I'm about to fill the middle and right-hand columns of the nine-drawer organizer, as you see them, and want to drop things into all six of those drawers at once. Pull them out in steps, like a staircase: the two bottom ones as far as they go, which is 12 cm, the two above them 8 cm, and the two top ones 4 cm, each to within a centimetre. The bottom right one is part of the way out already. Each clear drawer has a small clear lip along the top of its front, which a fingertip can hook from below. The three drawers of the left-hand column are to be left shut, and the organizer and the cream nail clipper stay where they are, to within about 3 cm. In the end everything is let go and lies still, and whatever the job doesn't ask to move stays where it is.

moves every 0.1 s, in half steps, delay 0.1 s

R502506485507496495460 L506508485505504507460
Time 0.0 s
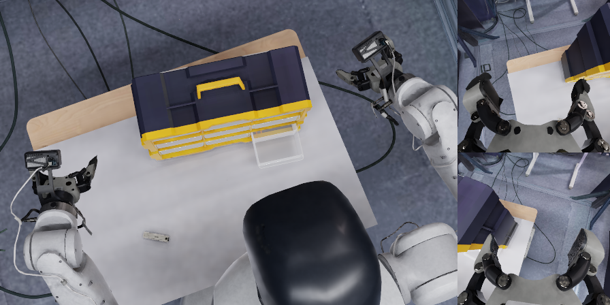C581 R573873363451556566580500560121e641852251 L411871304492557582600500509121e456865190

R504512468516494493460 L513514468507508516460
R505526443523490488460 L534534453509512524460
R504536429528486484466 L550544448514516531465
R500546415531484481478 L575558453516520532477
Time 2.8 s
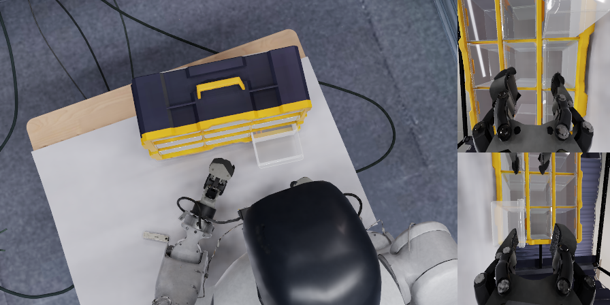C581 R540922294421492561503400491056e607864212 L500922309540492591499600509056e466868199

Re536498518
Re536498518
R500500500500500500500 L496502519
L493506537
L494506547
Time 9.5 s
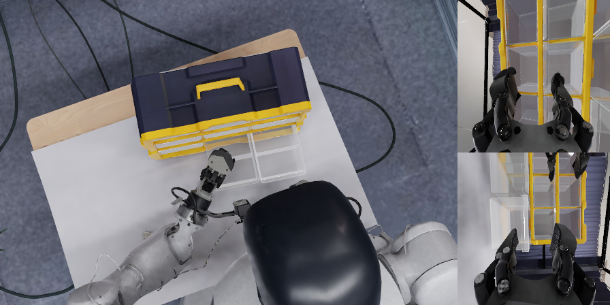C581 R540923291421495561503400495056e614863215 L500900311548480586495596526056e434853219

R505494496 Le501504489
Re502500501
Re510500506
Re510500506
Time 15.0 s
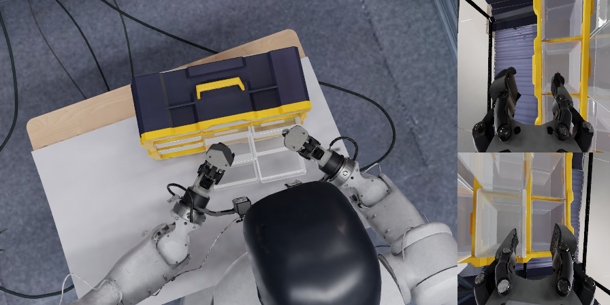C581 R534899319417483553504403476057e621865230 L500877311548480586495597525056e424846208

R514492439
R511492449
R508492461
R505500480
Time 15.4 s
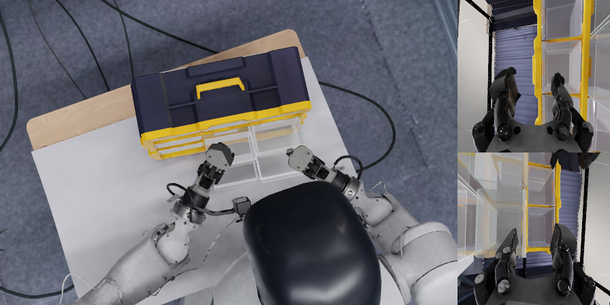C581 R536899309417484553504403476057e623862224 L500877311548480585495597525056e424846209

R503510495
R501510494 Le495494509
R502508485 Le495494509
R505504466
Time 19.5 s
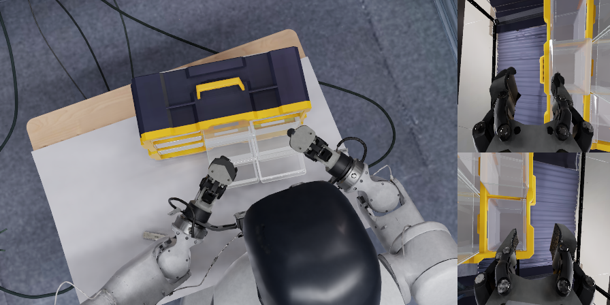C581 R535877318417482553505403475056e620861217 L501873302549479585495596527056e421843205

hold
hold
hold
hold
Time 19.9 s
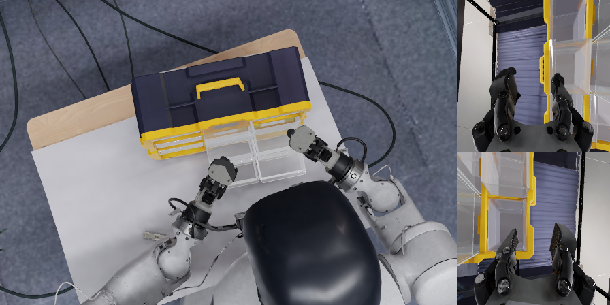C581 R535877318417482553505403475056e620861217 L501873302549479585495596526056e420843204

hold
hold
R495500520499500497500 L495488488500500500540
R492500539 L491474476500500500540
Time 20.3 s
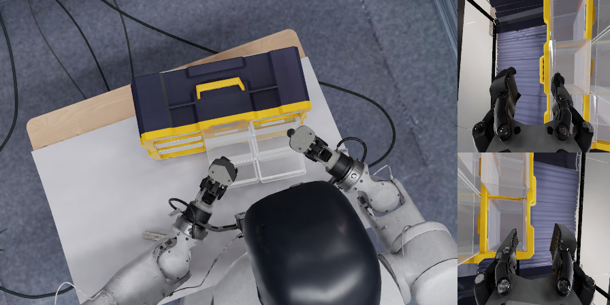C581 R535877318417483553505403476056e620861218 L501873301549479585495596526061e420842204

R492496546 L482462467500498500540
R491498541e516510553 L479454465500500500534
R493498528e524502546 L475448467498500499522
R494496515 L472446473500500500510
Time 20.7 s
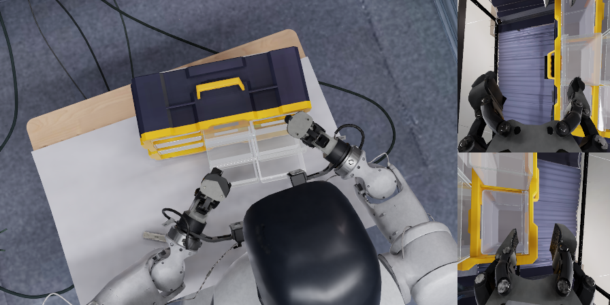C581 R533876326417483554504403476056e621864225 L498865295549480585495596526113e416836199

R496488507 L479454481
R498480503 L482466487
R500484500e526490515 L491480495
R502490497e531488518 L496492500
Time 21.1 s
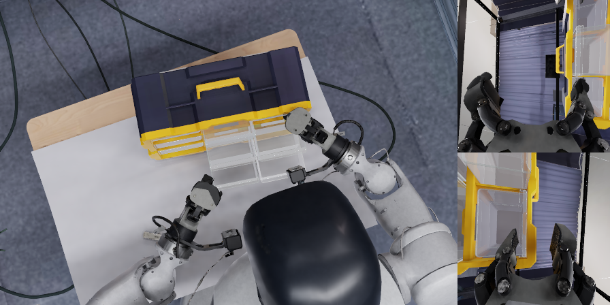C581 R533875327417484553503403477056e623863228 L494858291549480585495596526119e412828194

R503492486
R505490475
R507490467
R507490463e528478488
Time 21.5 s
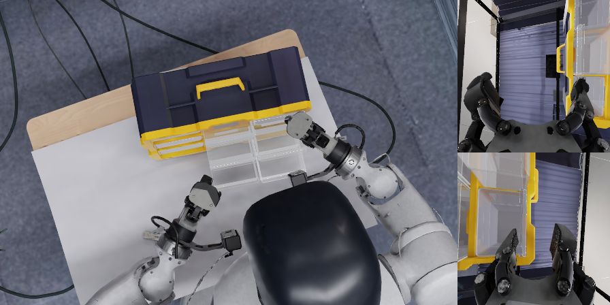C581 R533875324417485554503403477056e628861228 L493857291549480585495596526119e411827194

R508492465e531476494
R506492469
R504500481
R501510494
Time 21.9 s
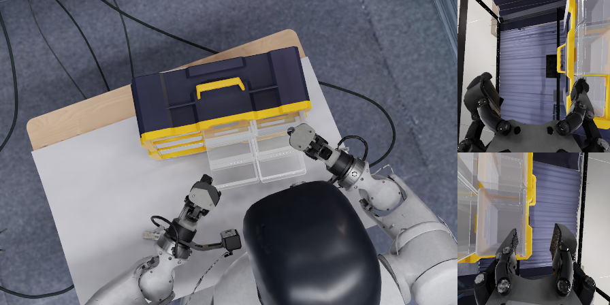C581 R535875318417484553503403477056e632857225 L493857291549480585495596526119e411827194

R500510491
R502510485e513492505
R506504469e522480494
R506502453
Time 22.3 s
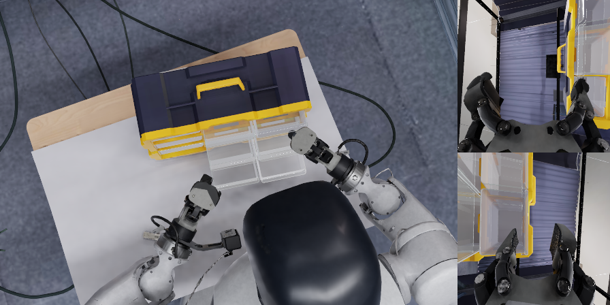C581 R536876316417483554504403475056e633856225 L493857291549480585495596526119e411827194

R505488455
R505476466
R504480484
R503494495
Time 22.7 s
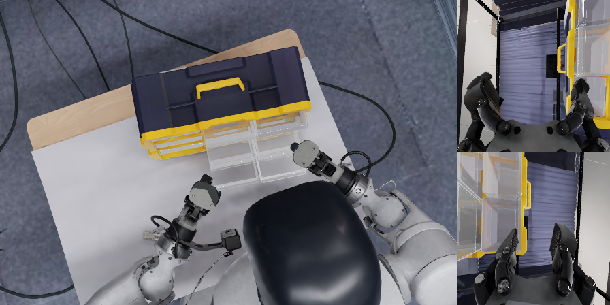C581 R536873309417483553504403476056e636852221 L493857291549480585495596526119e411827194

hold
hold
hold
R510488490500500500540
R520474481500500500540
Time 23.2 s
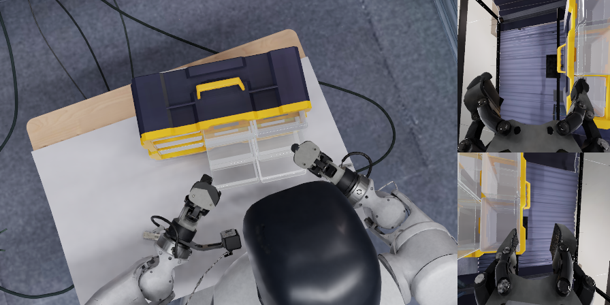C581 R537873308417483553504403476062e637850220 L493857291549480585495596526119e411827194

R528462475500500500540
R533454475500500500533
R537450480500500500521
R538448482500500500509
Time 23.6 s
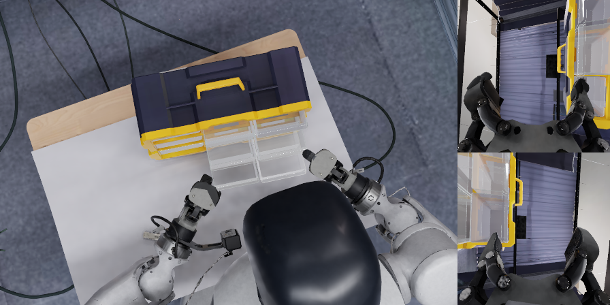C581 R544863303417483553504403476119e643841217 L493857291549480585495596526119e411827194

R530458487
R521470491
R512484495
R504494498
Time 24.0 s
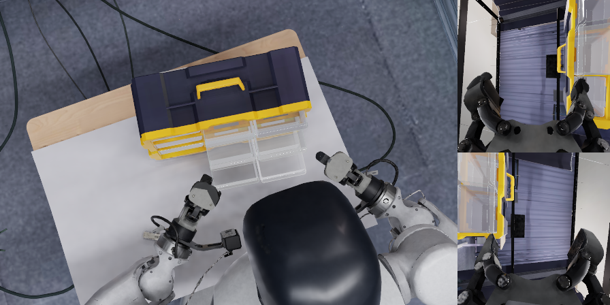C581 R548857302417483554504403476120e647834215 L493857291549480585495596526119e411827194

hold
hold
hold
hold
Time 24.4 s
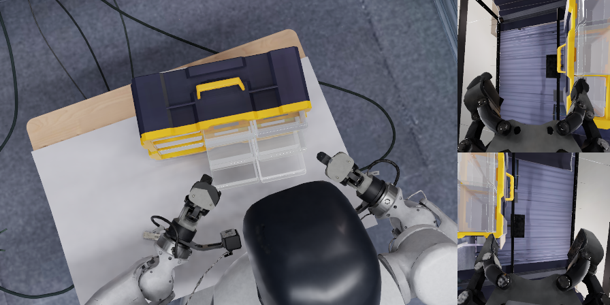C581 R548857302417483553504403476120e648833215 L493857291549480585495596526119e411827194

hold
hold
hold
hold
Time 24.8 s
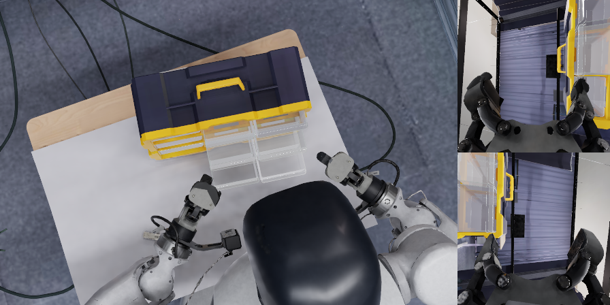C581 R548857302417483554504403476120e648833215 L493857291549480585495596526119e411827194

hold
hold
hold
hold
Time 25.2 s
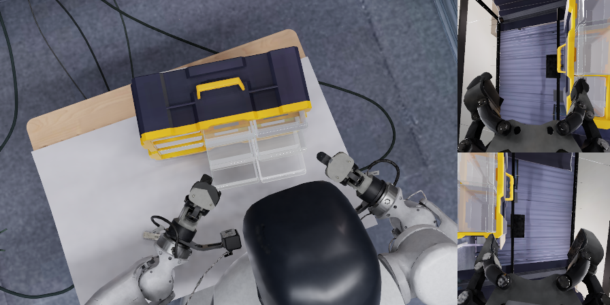C581 R548857302417483553504403476120e648833215 L493857291549480585495596526119e411827194

done
